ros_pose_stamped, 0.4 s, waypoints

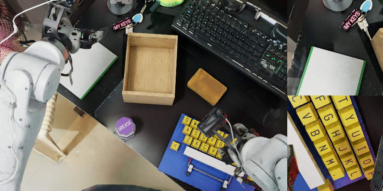R 350 -199 138, 28 18 -94, 80 -59 13, 65. L 563 225 272, 82 -15 -55, -18 -98 0, 120. Camera 186 4 1079, 25 4 -97, 17 -98 0
right_pose: {position: {x: 0.3498, y: -0.1988, z: 0.1376}, orientation: {x: -0.876, y: -0.452, z: -0.168, w: 0.015}}
right_gripper: {position: 0.0652}
left_pose: {position: {x: 0.5626, y: 0.2247, z: 0.2721}, orientation: {x: 0.877, y: -0.082, z: 0.472, w: 0.042}}
left_gripper: {position: 0.1202}

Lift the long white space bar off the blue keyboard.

right_pose: {position: {x: 0.3116, y: -0.1806, z: 0.1003}, orientation: {x: -0.818, y: -0.574, z: -0.044, w: 0.006}}
right_gripper: {position: 0.0438}
